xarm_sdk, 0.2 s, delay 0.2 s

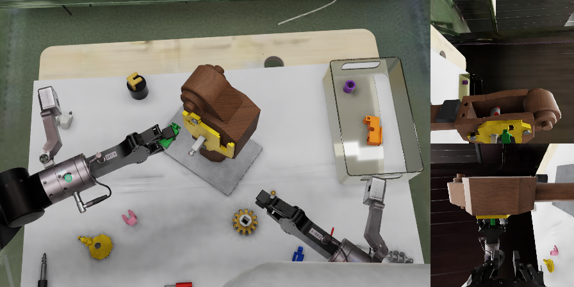R 269 -25 199, 63 77 -6, -5 -3 -100, 20. L 380 139 224, 42 -91 -5, -1 -7 100, 12. Camera 112 64 964, 32 -1 -95, -3 -100 0
right.set_servo_cartesian([268.6, -24.5, 198.7, -93.2, 1.1, -39.5])
right.set_gripper_position(244)
left.set_servo_cartesian([379.8, 138.8, 223.7, 93.1, -2.3, 24.8])
left.set_gripper_position(143)

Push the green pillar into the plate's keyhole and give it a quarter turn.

right.set_gripper_position(258)
left.set_servo_cartesian([379.9, 125.6, 228.8, 90.5, -0.5, 23.6])
left.set_gripper_position(0)
